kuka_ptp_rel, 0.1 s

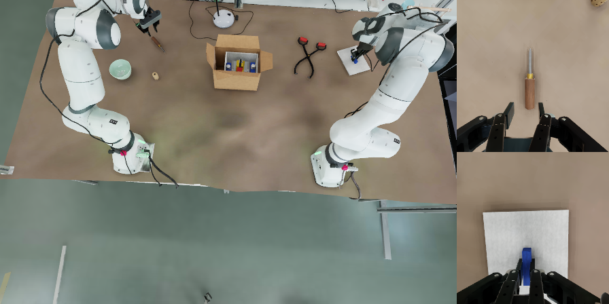R joints -14 36 -3 -105 1 142 -38, 619 -711 26, 0 -1 -100, 37 -93 1, 14. L joints -10 34 8 -99 -5 132 136, 669 487 86, 0 0 -100, -69 73 0, 42. Camera -317 -10 1201, 26 1 -97, 6 -100 1

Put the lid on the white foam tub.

R: PTP_REL {A1 0.18, A2 -2.14, A3 0.23, A4 -0.82, A5 -0.25, A6 -1.38, A7 -0.18}
R: GRIP(0.0)
L: GRIP(42.0)
